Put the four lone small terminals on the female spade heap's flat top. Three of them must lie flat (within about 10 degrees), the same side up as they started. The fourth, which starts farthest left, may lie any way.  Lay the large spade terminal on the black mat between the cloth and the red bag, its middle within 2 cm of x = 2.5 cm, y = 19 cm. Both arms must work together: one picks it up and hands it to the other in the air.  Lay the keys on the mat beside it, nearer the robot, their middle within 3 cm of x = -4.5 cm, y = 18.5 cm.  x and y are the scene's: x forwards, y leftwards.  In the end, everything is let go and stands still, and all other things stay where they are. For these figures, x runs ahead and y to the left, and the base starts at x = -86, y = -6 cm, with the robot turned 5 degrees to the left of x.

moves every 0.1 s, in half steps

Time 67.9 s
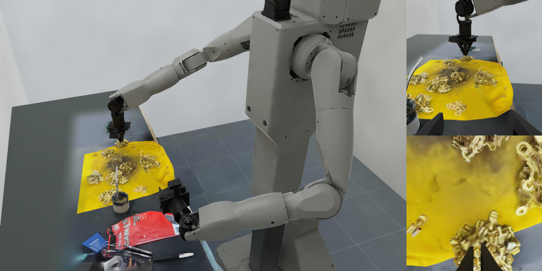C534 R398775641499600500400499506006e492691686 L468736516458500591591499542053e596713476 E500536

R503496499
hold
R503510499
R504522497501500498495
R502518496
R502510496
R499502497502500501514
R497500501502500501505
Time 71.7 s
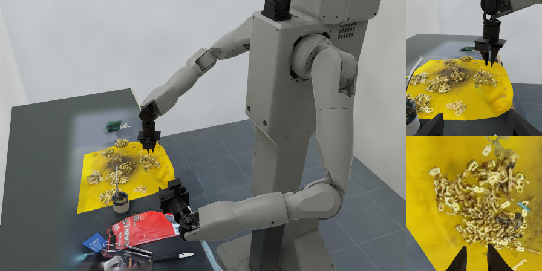C534 R440770613499600501400499496017e505694696 L468736516458500591591499542053e596713476 E500536

R567498461499496497500e528526493
R558504465498496495500
R556506471500496496500
R553502472
R550502473499496497500
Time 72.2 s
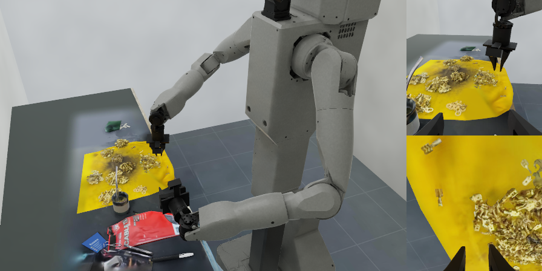C534 R450770606498600501400498494019e510700695 L468736516458500591591499542053e596713476 E500536

R556508466498496495500
R546508477501496494500e533532482
R527512484
R524518491
R512516499
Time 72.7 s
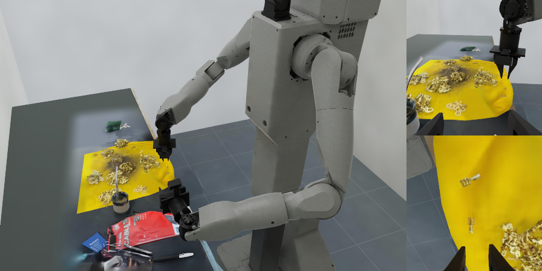C534 R458773601500600500400500492019e516706691 L468736516458500591591499542053e596713476 E500536

R509514500e528522487
R504514500e534526483
R519520493
R525520494499500493500
R516512499
